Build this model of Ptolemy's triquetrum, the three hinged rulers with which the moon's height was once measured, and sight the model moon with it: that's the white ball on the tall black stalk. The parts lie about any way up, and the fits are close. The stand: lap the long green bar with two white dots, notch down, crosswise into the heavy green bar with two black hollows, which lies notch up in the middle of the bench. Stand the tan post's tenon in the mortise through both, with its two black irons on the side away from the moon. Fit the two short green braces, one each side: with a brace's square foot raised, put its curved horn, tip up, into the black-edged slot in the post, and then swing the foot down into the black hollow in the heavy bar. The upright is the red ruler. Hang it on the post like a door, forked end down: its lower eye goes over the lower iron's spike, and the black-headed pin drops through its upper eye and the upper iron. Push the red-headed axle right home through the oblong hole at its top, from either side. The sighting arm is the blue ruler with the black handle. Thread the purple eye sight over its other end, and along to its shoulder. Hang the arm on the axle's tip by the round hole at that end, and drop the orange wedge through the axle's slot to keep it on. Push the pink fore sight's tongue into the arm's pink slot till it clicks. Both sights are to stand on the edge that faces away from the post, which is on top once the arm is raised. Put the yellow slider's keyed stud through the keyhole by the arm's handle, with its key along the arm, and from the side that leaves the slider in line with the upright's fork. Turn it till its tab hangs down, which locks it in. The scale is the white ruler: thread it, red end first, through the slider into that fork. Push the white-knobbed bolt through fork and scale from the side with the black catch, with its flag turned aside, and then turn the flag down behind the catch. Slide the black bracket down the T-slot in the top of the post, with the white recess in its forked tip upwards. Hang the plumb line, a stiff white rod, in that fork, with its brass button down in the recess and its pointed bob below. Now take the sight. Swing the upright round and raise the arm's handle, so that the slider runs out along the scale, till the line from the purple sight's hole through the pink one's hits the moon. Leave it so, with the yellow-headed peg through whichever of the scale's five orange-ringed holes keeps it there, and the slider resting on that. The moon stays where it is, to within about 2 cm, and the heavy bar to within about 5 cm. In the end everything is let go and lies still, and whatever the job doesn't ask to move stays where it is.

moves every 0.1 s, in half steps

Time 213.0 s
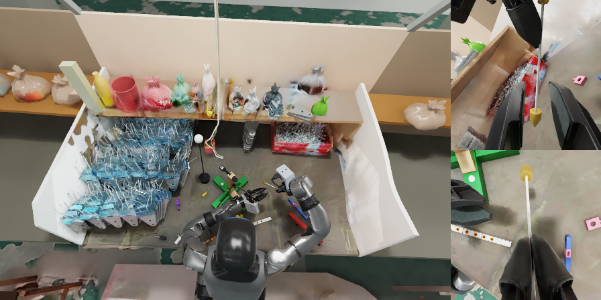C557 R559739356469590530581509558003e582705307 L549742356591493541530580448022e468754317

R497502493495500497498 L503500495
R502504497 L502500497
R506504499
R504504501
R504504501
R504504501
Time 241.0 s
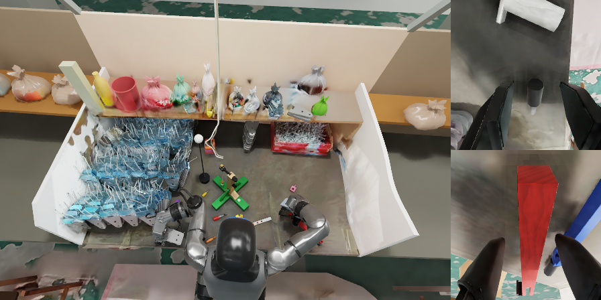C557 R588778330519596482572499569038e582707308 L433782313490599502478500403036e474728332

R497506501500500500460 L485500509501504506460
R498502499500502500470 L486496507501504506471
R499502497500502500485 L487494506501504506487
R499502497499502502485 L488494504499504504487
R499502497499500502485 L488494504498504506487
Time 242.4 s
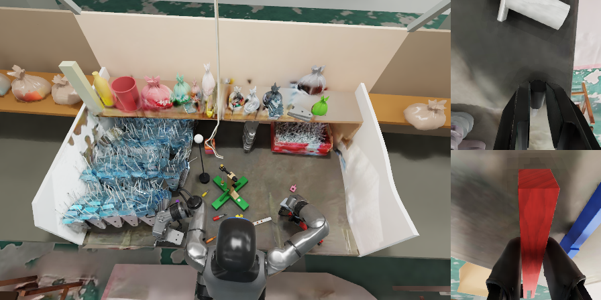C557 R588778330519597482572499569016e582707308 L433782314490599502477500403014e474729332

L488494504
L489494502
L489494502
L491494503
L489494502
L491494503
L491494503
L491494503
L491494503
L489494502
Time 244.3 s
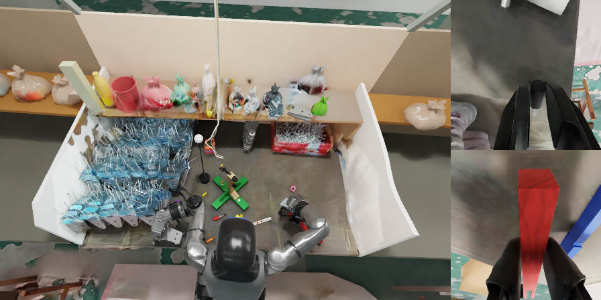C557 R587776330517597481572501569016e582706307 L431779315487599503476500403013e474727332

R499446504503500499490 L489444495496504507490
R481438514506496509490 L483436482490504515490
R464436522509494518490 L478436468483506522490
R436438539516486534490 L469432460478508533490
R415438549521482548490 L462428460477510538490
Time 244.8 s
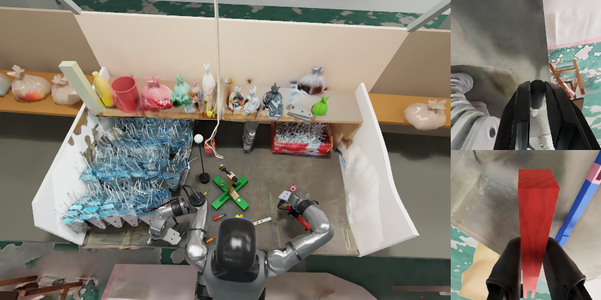C557 R579763334503599488568507573016e582700304 L426766310472596496473488405013e476722333

R398438560527478556490 L452420464475512548490
R389436563530476560490 L446412466472514553490
R388434560529474562490 L446402474470518559490
R388428560530472563490e502514508 L445394478469518561490
R389426559530470563490e500518514 L452392490468520563490
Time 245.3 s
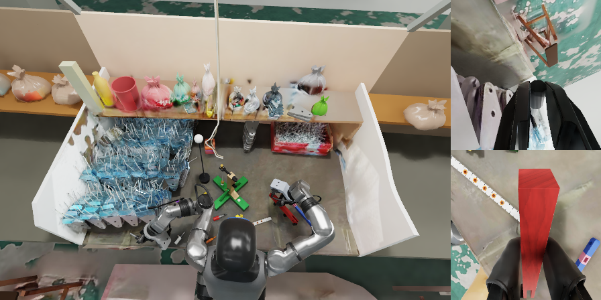C557 R557752345460592502549519585016e582700303 L415746304435574482473456414013e481727332

R387418559533470563490 L456390497468522563490
R385408558537470563490 L465392513468524563490
R386410552535472564490 L471394522468526563490
R390410550534474565490 L484400539466530559490
R391406548534474565490 L490406548465530556490
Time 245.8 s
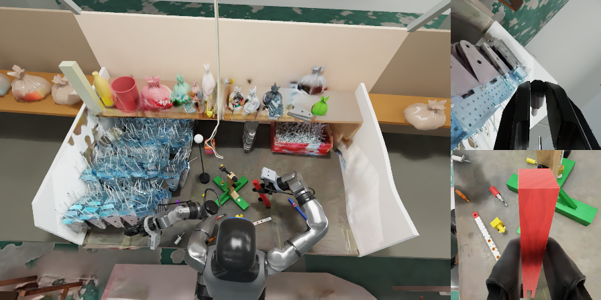C557 R533738355424565505520516597016e580704309 L409724308407532483486426435013e485736329

R403408541533478563490 L501414560464532555490e504560472
R414410536531480559490 L507420565464532555490e497562469
R430420530528486552490 L521426574465534553490
R437428526527488546490e478532529 L527430578467536553490
R462450518520494532490e488528518 L535438581466534554490
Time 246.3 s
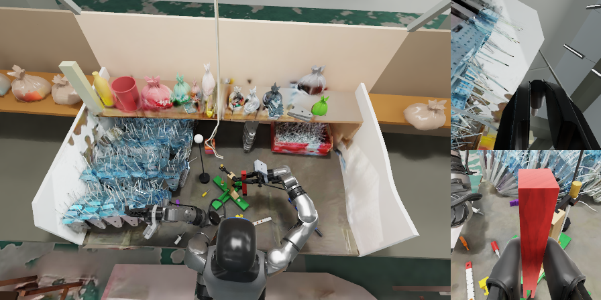C557 R517727361406533501502505600016e575710317 L412709322401490504508408461013e485748322

R478468512516498520490 L542444581466534554490
R492476509511500509490 L553454583466534554490
R492484504507500507490 L560460583466536554490e478544457
R495482504506500506490 L570468580469536554490e476542453
R496480502506500506490 L575472578471536555490
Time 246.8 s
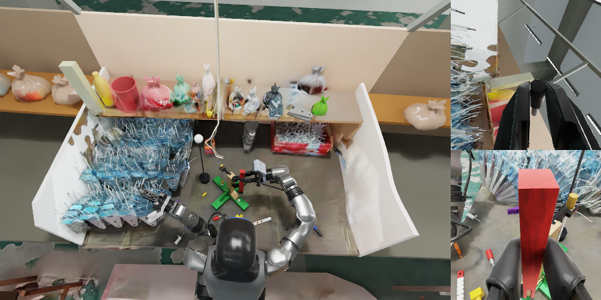C557 R515727362404528501501501600016e574713318 L424700340418456536539410481013e482758312

R497480501504500505490 L583484574472538553490
R496480502 L588492570472538553490
R496480502 L595502563474538554490
R496480502504500505490 L600506556476538554490
R496480502505500503490 L604518550476540554490
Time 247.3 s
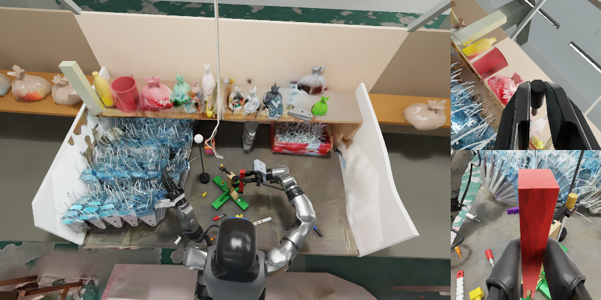C557 R515727362404528501502501600016e574713318 L445701356456441568569429483013e476764302

R496480502505500503490 L606526543476542551490e453514459
R496482502504500505490 L608538536476544551490e449510457
R496480502504500505490 L609542527477544549490
R496480502504500505490 L609550517479546546490
R496480502 L607556508479546546490
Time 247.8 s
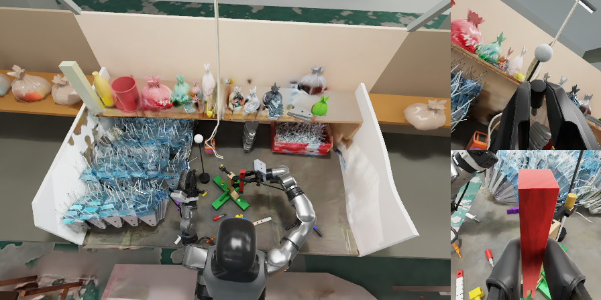C557 R516727363404528501502501600016e574713318 L468710363501447585583453469013e468765294

R494480501 L604564499479548546490
R494480501 L601568492479548546490
R494480501 L594572481479548543490
R494480501 L590574473479548543490
R494480501 L584578464478548541490e451478491
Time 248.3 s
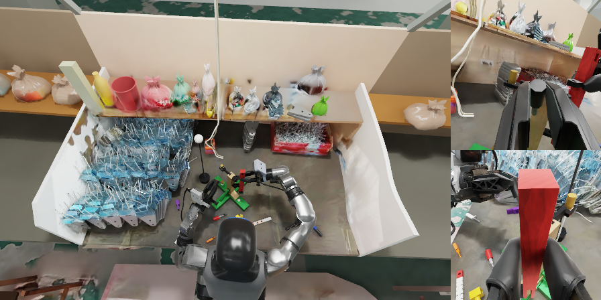C557 R516727363404528501502501600016e574713318 L493726361551473581578475442013e459763290

R494480501 L579580456478548541490e452476497
R497482501 L565578452479546536490
R497486501 L555570450479544532490
R497492501 L540560454482536527490
R500492500 L530550458485532523490
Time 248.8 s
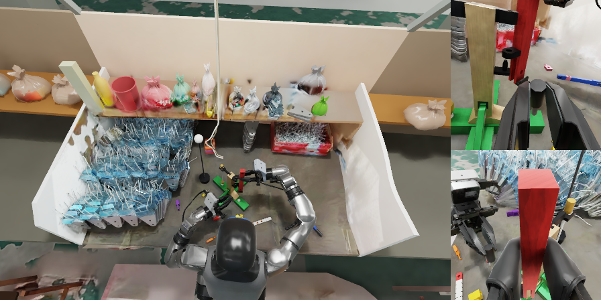C557 R515725363404527501501500600016e574713318 L510746348583507555556482419013e450758291

R498492499 L518534469489524517490
R498494499 L510524478492516512490
R498494499 L504514486494510508490
R500494500 L501508491498508506490
R500492500 L497500498
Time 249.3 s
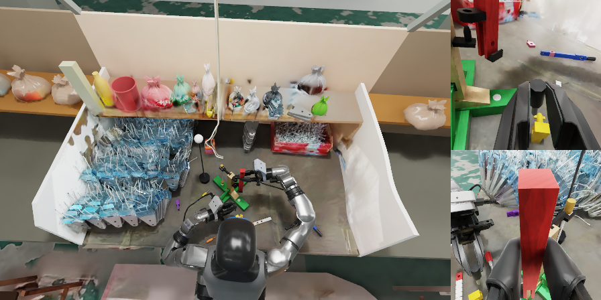C557 R515725363404527501501500600016e574713318 L514752343589518543546480413013e448757293

R500494500 L492494504
R498494499 L489490509504494501490
R498494499 L488488511504494501490
R500494500 L488488511504494501490
R500494500 L489486509506496499490
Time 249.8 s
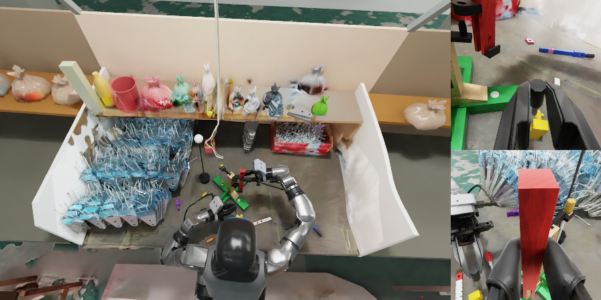C557 R515725363404527501501500600016e574713318 L514754342589520541545480413013e448757293

R500494500 L489484509507496497490
R498494499 L489484509507496497490
R498494499 L488484511507494497490
R498494499 L488488511506494499490
R500494500 L488488511506494499490
R500492500 L488488511506494499490
R500494500 L488488511506494499490
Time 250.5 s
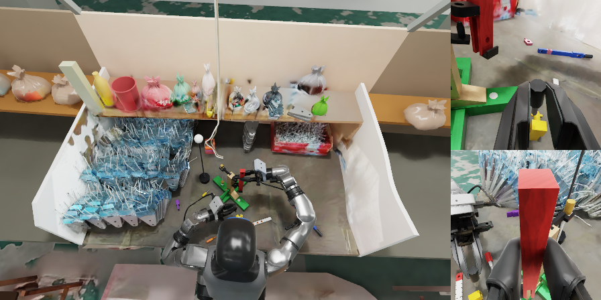C557 R515725363404527501501500600016e574713318 L514753342589519541544480413013e448757293

R500494500 L488488511506494499490
R500496500 L492490509504494501490
R500496500 L495492504
R500496500 L496496502
R500496500
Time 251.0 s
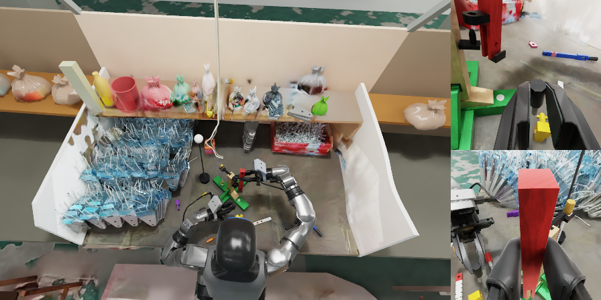C557 R515725363404526501501500600016e574713318 L513752343588518544547482413013e448757293

R500496500
R500496500
R500496500
hold
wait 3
R500502500500502500490
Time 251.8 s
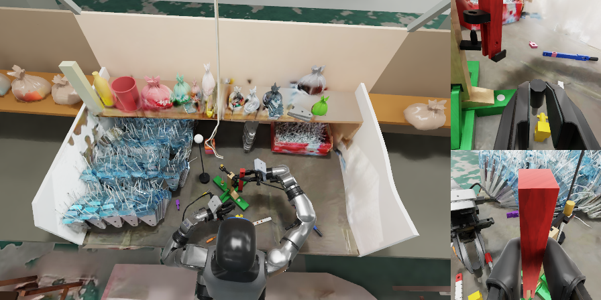C557 R515724363403526502502500600016e574713318 L513752343588518544547482414014e448757293

R499506502
R499508502
R500512500
R498514499
R498514499
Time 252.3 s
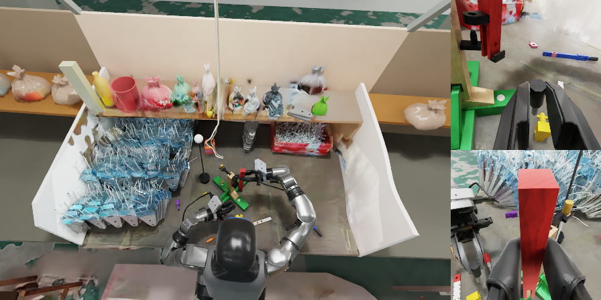C557 R515725363403526503502499600016e574713318 L513752343588518544547482414014e448757293

R498514499
R498516499
R500516500
R500518500
R498518499
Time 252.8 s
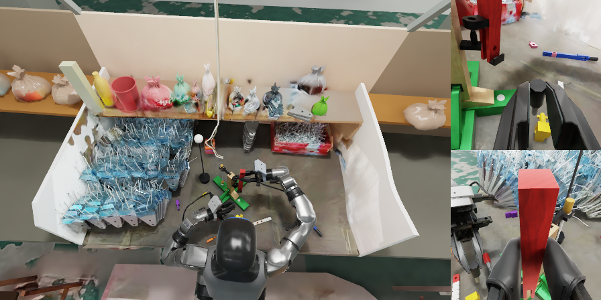C557 R515726363403525503502499600016e574714318 L513752343588518544547482414014e448757293

R500518500
R500518500
R498520499
R498522499
R498524499
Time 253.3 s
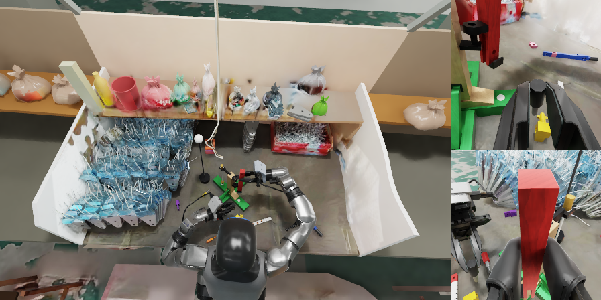C557 R515727363403525503503499600016e574715318 L513752343588518544547482414014e448757293

R499524497
R501520498
R500518500
R500520500
R498518499
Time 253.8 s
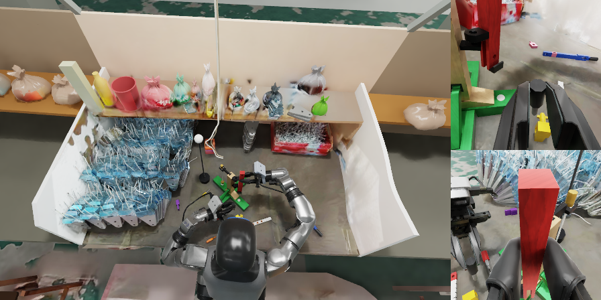C557 R515729363403525503502499600016e575715318 L513752343588518544547482414014e448757293

R498516499
R498512499
R499512497
R499512497
R500512500
R500512500
R500512500
R501512498
R501512498
R499512497
R499512497
R501512498
R500512500
R500512500
R501508498499502497490
R501506496
R501502496502502497490
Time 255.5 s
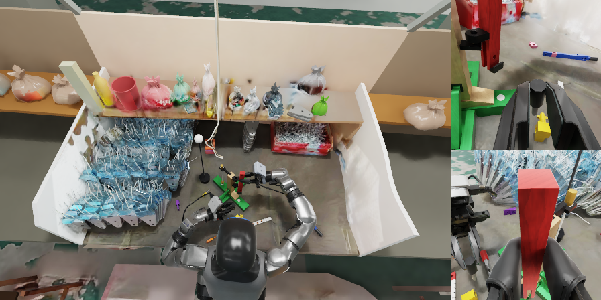C557 R515729363403525504503498600016e575715317 L513752343588518544547482414014e448757293

R501502496
R499504497502500494490
R499506502500498493490
R498508503496498492490
R497512508492500494490
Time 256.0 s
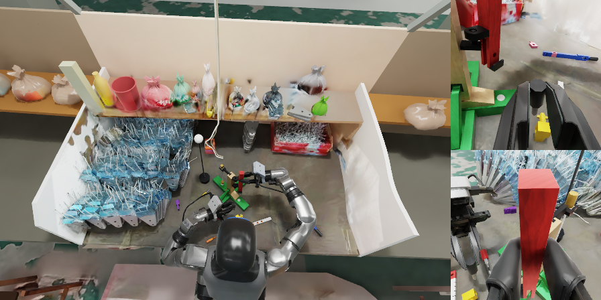C557 R515729363404527503503498600016e575715317 L513752343588518544547482414014e448757293

R498512506489502498490
R501512506491502503490
R503510499494500506490
R502510497497500508490
R504508493503500507490
